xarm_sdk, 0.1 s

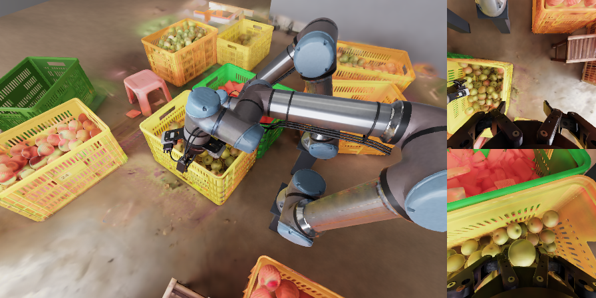R 475 -69 282, -4 -21 -98, -90 44 -6, 61. L 398 361 591, 26 0 -97, 0 100 0, 87. Camera 106 658 1191, 29 -53 -80, -88 -48 0
right.set_servo_cartesian([475.1, -68.5, 281.8, -176.7, -11.7, -116.9])
right.set_gripper_position(596)
left.set_servo_cartesian([397.8, 361.4, 591.0, 179.8, 14.9, -179.9])
left.set_gripper_position(848)

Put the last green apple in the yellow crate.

right.set_servo_cartesian([455.6, -101.9, 380.7, -178.9, -3.3, -125.7])
right.set_gripper_position(204)
left.set_servo_cartesian([397.8, 361.4, 591.0, 179.9, 14.9, -180.0])
left.set_gripper_position(850)
